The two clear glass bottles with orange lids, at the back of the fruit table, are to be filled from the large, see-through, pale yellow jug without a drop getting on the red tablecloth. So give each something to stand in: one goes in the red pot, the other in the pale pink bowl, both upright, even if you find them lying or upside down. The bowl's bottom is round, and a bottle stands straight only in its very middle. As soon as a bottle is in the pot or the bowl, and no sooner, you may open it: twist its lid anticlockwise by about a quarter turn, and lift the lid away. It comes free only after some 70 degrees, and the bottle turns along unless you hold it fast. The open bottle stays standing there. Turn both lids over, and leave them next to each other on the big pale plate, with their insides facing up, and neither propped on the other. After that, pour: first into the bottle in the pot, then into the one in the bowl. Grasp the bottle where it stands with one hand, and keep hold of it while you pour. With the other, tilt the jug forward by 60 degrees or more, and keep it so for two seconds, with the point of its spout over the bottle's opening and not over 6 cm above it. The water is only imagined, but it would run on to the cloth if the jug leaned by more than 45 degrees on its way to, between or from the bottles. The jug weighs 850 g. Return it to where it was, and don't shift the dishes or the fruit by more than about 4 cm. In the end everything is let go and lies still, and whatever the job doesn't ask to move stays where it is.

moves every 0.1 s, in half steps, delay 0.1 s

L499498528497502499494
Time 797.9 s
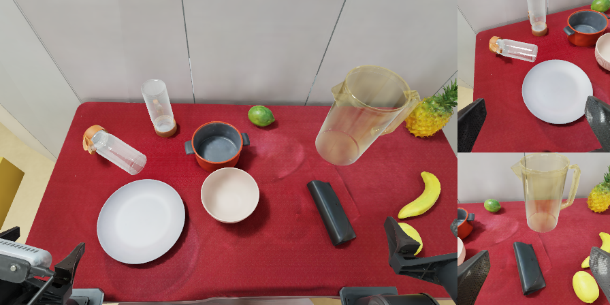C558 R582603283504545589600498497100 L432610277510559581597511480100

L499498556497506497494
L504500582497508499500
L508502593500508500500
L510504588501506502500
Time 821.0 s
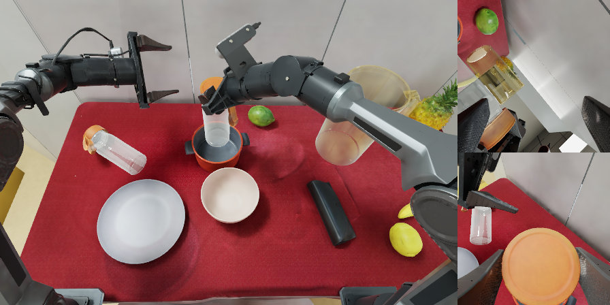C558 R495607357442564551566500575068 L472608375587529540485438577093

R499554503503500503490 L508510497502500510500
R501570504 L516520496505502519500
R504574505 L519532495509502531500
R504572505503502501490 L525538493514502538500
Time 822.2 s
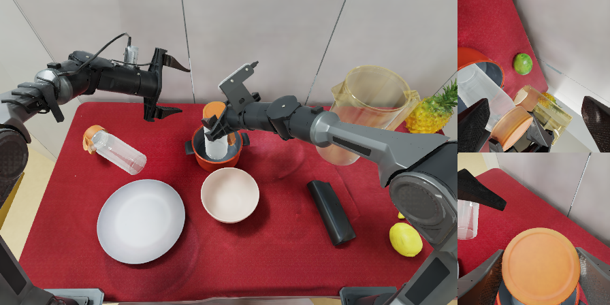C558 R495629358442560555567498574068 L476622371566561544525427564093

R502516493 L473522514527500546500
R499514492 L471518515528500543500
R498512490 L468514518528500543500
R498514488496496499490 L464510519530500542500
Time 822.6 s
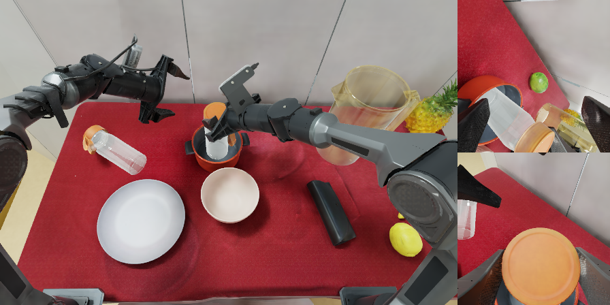C558 R496630359442559556568498573068 L472627371552569550544428554093

R498514488494496500490 L461506522530500542500
R500514487493496498490 L459502523529500540500
R500514487494496500490 L458500524531502540500
R498514488496496499490 L458496524531502540500
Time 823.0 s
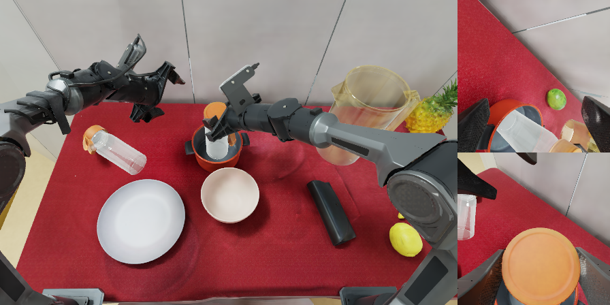C558 R496630359442560556568498573068 L466630373537572559561433543093

R498514488 L458494524533504539500
R498514490 L458490524533506539500
R498512490 L458490524533506539500
R499512492 L458488524535508538500
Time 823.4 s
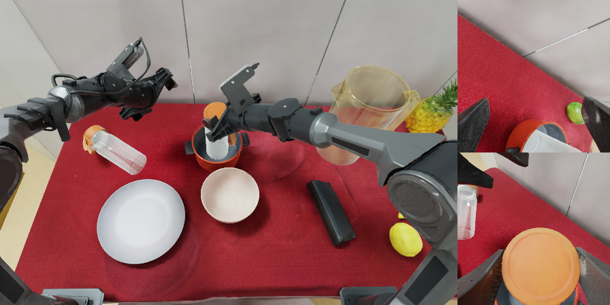C558 R496630359442559555568498574068 L459631375524570568576443532093

R499512492 L461488522534510536500
R499512492 L463486522536512534500
R500510494 L464490519534516535500
R500510494 L466492519534518535500
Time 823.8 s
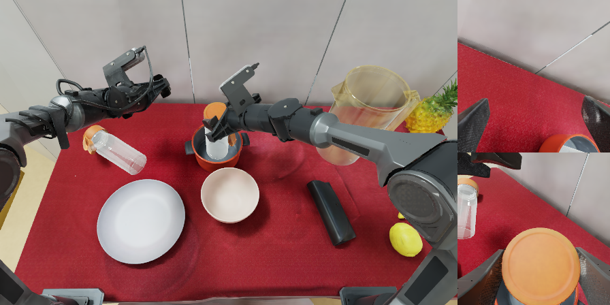C558 R496630359442559555568498574068 L453632377516563576588456518093

R500510494 L471496515533522533500
R500510494 L476502511532526529500
R501508496 L488512502528530524500
R501508496 L499522496525534521500
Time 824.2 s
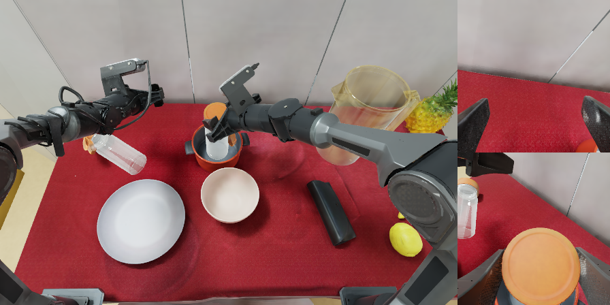C558 R496630359441559555567498574068 L447633377515555583596473501093

R501508496 L512532487521538516500
R501508496 L521536482519542512500
R499508498 L536536476517546507500
R499508498 L545532471515548501500
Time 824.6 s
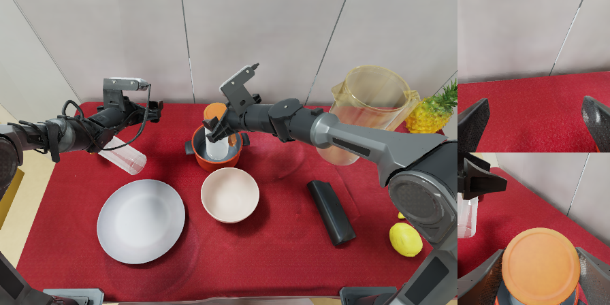C558 R496630358441560555567498574068 L448639374526549583597486478093

R499506498 L557526469512548498500
R499506498 L562522465511548494500
R499506498 L567516463512548491500
R500506500 L570514460511548490500
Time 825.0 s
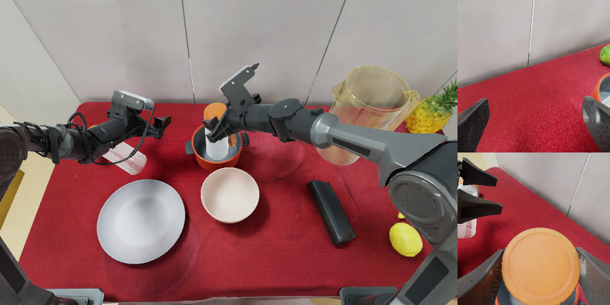C558 R496630358441560555567498574068 L455644369546545577588490453093

R500506500 L574506458511548490500
R500506500 L575500460513548489500
R500504500 L575494460515546488500
R499504498 L573488465517544489500
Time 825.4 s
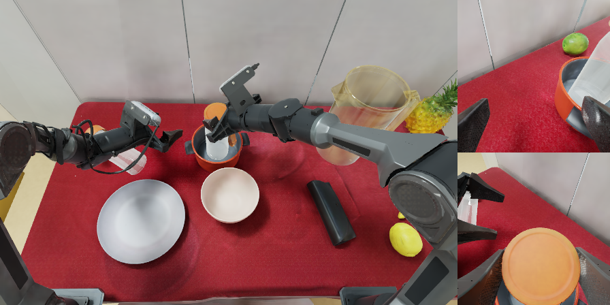C558 R496630358441560555567498574068 L465646363565540565573490433093

R499504498 L571480468519542489500
R499504498 L566478470517538489500
R499504498 L557480475513530489500
R499504498 L549482478511526490500
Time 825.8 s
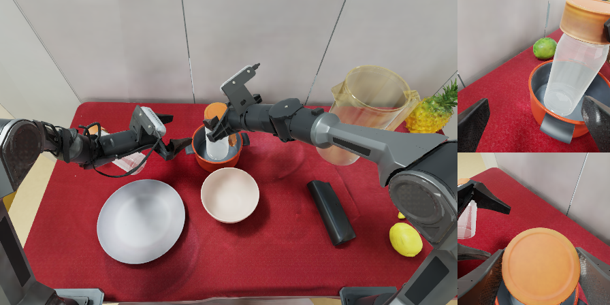C558 R496630359442560555568499573068 L474645358578533554558494419093

R499504498 L542484481509524490500
R499504498 L538484482509522490500
L534486483507518491500
L531488485507516491500
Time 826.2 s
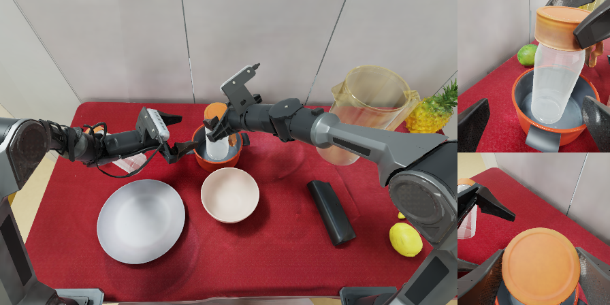C558 R496630359442560555568499573068 L479644356584529547550497413093

L526488489505512492500
L524488489506512494500
L523488487506514494500
L527488486505514492500
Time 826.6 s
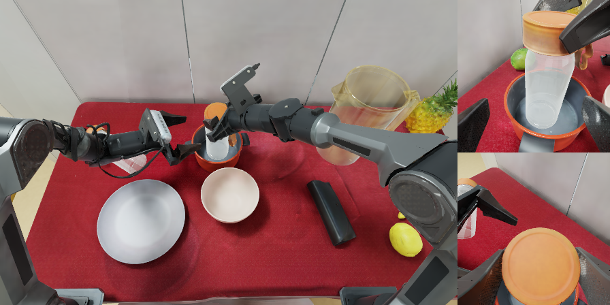C558 R496630359442560555568499573068 L481643354586527543545499411093

L523488487504512492500
L518490491502508493500
L513492495502506493500
L511492496502506493500
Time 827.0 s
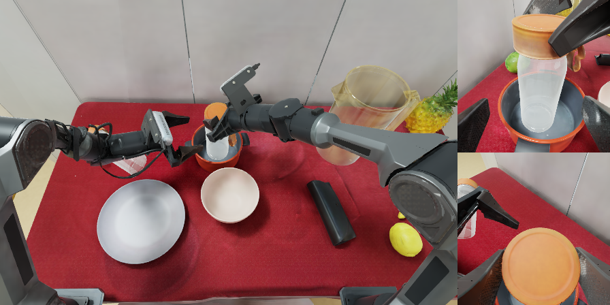C558 R496630359442560555568499573068 L483642353587526541542500409093

L511492496502506493500
L511492496502506493500
L509494497501504496500
L506496498
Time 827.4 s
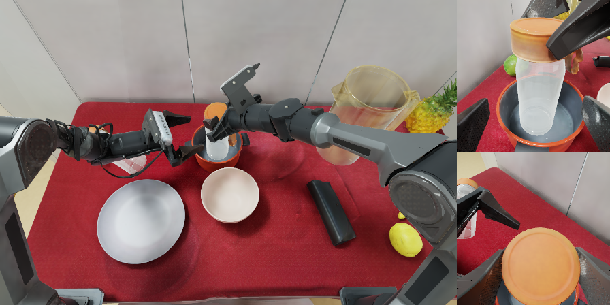C558 R496630359442560555568499573068 L484642353589524540541500409093

hold
hold
hold
hold
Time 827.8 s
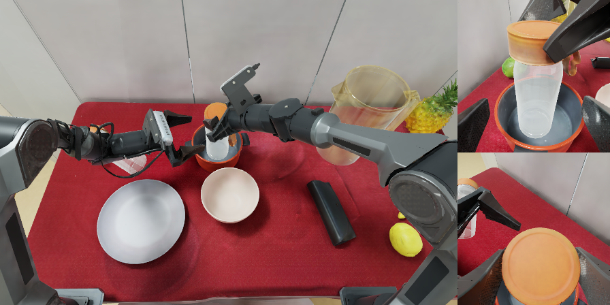C558 R496630359442560555568499573068 L484641353589523539540500408093

L513504506500506500500
L527510511502510499500
L544516516502516499500
L548518516501516502500
L536514512500512500500
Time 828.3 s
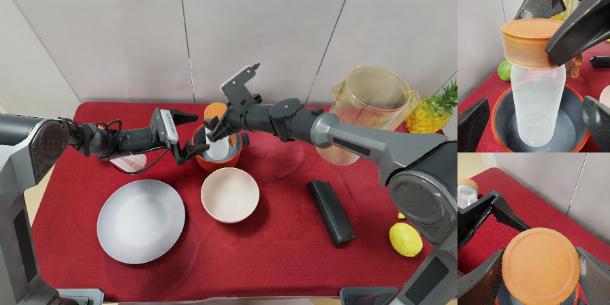C558 R496630359442560555568499574068 L489643355591523534534502406093

L531512510500510500500
L527514509499506503500
L526512508
L524510506499504503500
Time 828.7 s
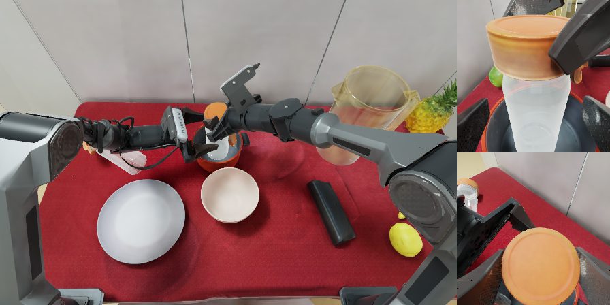C558 R496630359442560555568498574068 L495645356594522528528503404093

L518510508
L514510510
L512510510
L510510509
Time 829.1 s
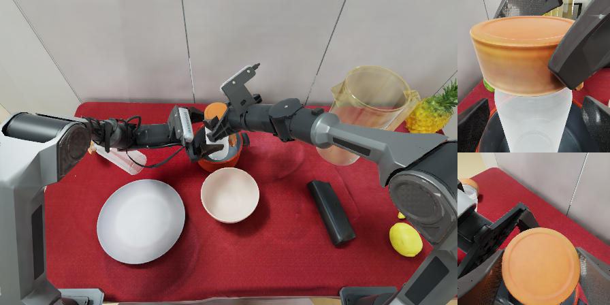C558 R496630359442560555568498574068 L499645357594522525525503403093

L508510510
L506508511
L502506510
L499504509498494501500
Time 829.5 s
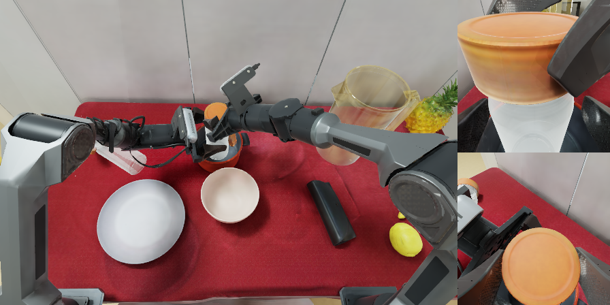C558 R496630359442560555568498574068 L500646357594522524524504403093

L497504510498494501460
L497504510498494501460
L496504508499496503472
L499504503498498501490
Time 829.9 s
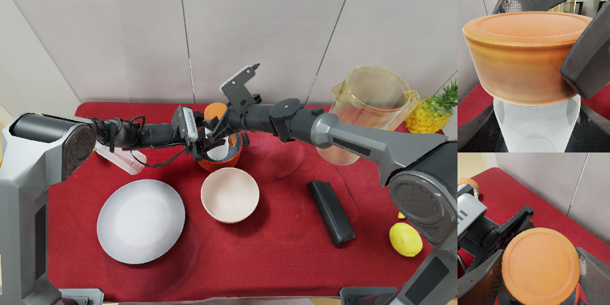C558 R496630358441560555567499574068 L500646358594522526526503403062

L499504503498498501490
L499504503498498501490
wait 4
R500502500499490498490
R498502501499482498490
R496500499500470500490
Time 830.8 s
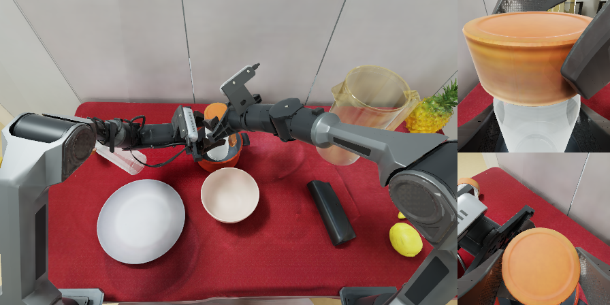C558 R496630358441560554566499575068 L500646358594522526526503403062

R492496496502460499490
R492496495504452499490
R493496492506450498490
R493496492506450498490
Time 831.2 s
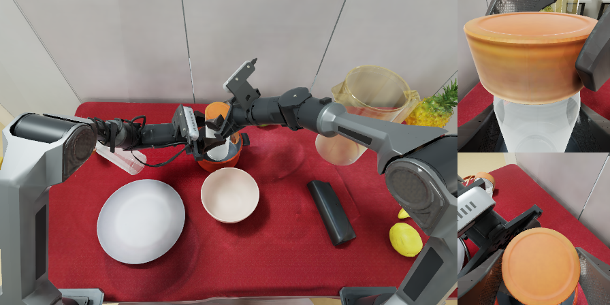C558 R496630359431560542552500585068 L500646358594522527527501404062

R493496492506450498490
R493496492506450498490
R492494490506450498490
R492494490506450498490
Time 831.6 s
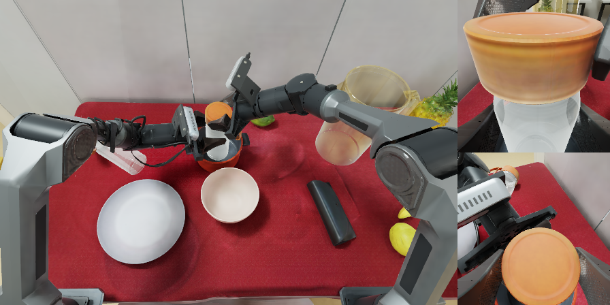C558 R496630359423559524530499595068 L500647358594522527527501404062

R492494490505450496490
R495494491505454496490
R495494491506456498490
R495496491506466498490
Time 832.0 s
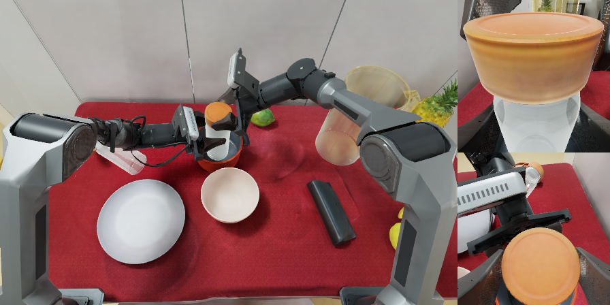C558 R496630358420559505506499600068 L500647358594522527527501404062

R495496491506474498490
R494494494506484498490
R494496496506490498490
R494496496506492498533
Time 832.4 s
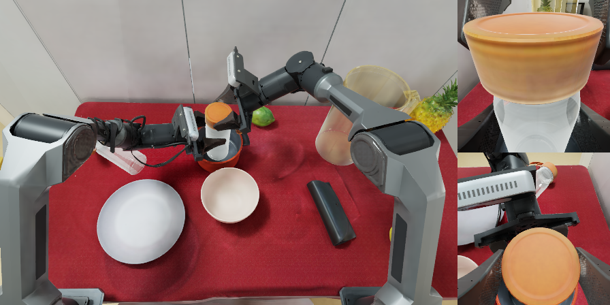C558 R496630358419559497495499600068 L500646358594522526527502404062

R494496496506494498533
R494490500508494499524
R495464517514500503505
R498454524515504505500
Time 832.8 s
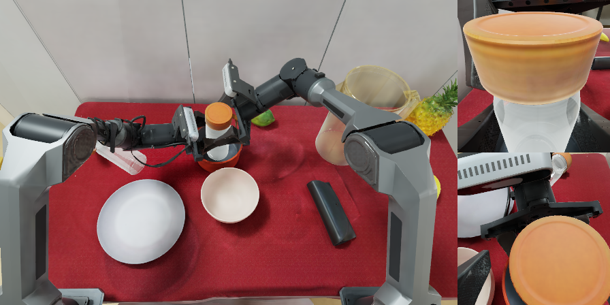C558 R495635354422562490490504599099 L500646358594522526526503404062

R499460520513504506500
R501470515510504503500
R500482513505512502500
R498490513503522503500
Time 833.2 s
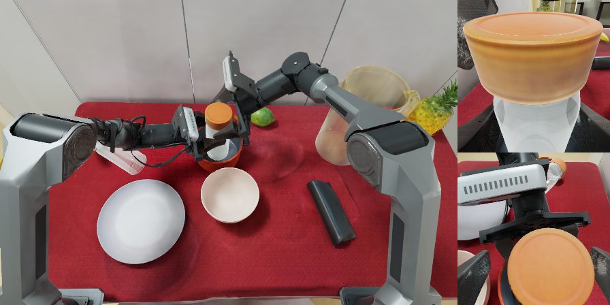C558 R495631356421561493490499600099 L500646358594522526526503404062

R499498509499532503500
R498504507497540503500
R497504503497544503500
R497504503497546503500
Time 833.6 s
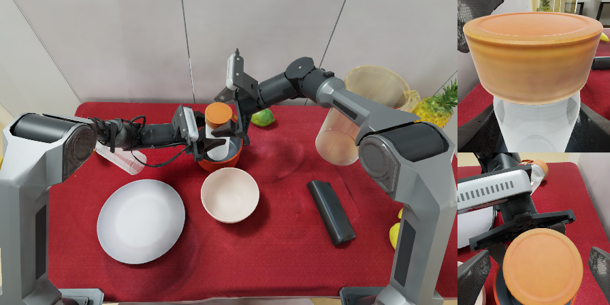C558 R495630357421561508507496600099 L500646358594522526526503404062

R497504503496546501500
R498504505496546501500
R499506504494546502500
R501506504495546504500
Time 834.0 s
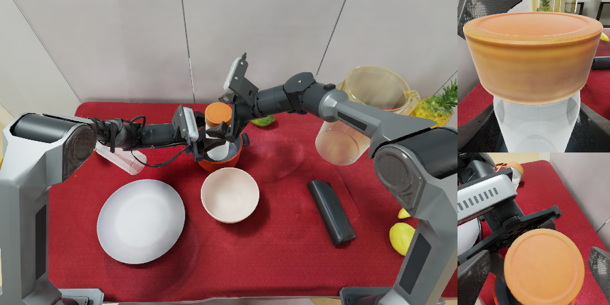C558 R495630358425560527531496595099 L500646358594522526526503404062

R503506503495546504500
R503506503496546501500
R503504503496544501500
R505506502496542501500
